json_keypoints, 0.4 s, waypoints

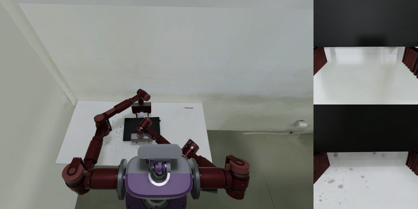R 351 113 23, 11 0 -99, 3 -100 0, 92. L 587 125 31, -14 -1 -99, -3 100 -1, 92. Camera -138 21 1283, 56 -2 -83, -1 -100 1
{"right": {"points": [337.9, 113.3, 142.1, 349.3, 169.1, 22.6, 352.7, 57.1, 23.1]}, "left": {"points": [603.8, 126.0, 150.2, 585.0, 180.5, 31.0, 588.3, 68.5, 32.0]}}

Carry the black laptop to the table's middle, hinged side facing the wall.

{"right": {"points": [336.4, 115.3, 132.1, 350.6, 170.9, 12.7, 350.0, 58.9, 13.1]}, "left": {"points": [606.2, 125.2, 137.7, 587.7, 180.1, 18.6, 588.0, 68.1, 19.6]}}
